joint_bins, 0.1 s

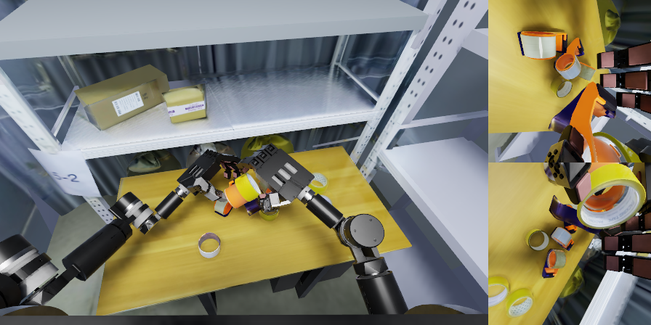R joints 112 -98 -103 -86 -106 -32 97, 568 -61 299, -1 90 -43, 100 -1 -4, 62, tips -36 89 159, 5 170 193, -27 176 155, -26 194 127. L joints 41 86 141 33 -9 38 122, 620 29 235, -21 -96 17, -90 26 35, 55, tips -40 -87 164, 2 -172 179, -30 -185 151, -32 -186 110. Torso joints 25. Base. Camera 113 -3 932, 67 -1 -75, 0 -100 1

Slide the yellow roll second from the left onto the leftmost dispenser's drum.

129 130 125 128 128 132 131 133 128 128 128 128 128 128 128 128 128 128 128 128 128 128 128 128 128 128 128 111 128 128 128 128 128 128 128 128 128 128 128 128 128 128 128 128
